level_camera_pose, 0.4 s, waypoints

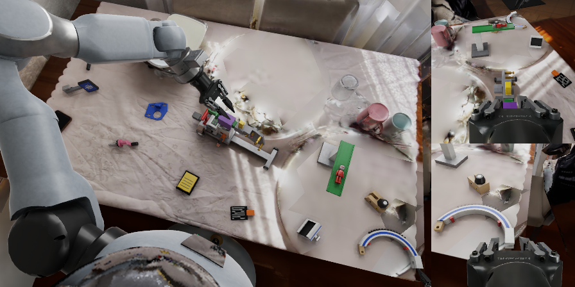R 654 949 -74, 4 73 68, 100 -3 -3, 37. L 48 805 398, 61 70 -37, -53 1 -85, 27. Camera 1011, 0 94 35, 100 0 0
R663737232504573568600497497037 L512701349561570463447501415027

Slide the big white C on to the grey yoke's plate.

R665747239504573568600498496036 L512701349561570463447501415028
